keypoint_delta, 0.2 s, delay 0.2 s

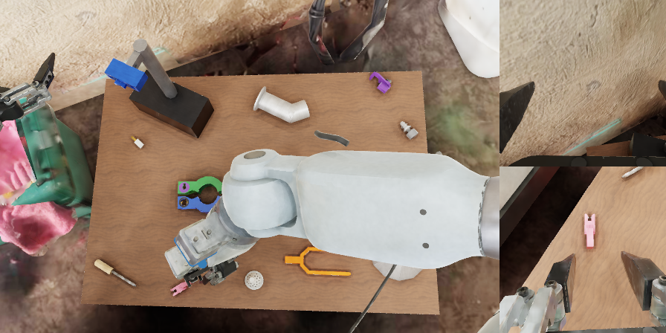R -180 805 41, -45 85 -25, -54 -4 84, 42. L -399 584 345, 17 28 95, 98 1 -18, 101. Camera 967, -11 96 26, 99 11 0

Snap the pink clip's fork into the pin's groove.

R489507488504501496503504506 L500500500
